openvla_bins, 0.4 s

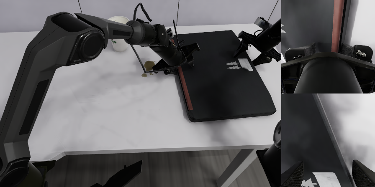R 372 -124 803, -38 48 80, 87 48 13, 65. L 150 -91 784, 54 32 78, -82 42 39, 54. Camera 593, -2 -62 -79

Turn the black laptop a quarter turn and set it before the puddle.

126 122 120 129 128 128 159 128 125 123 128 128 128 129
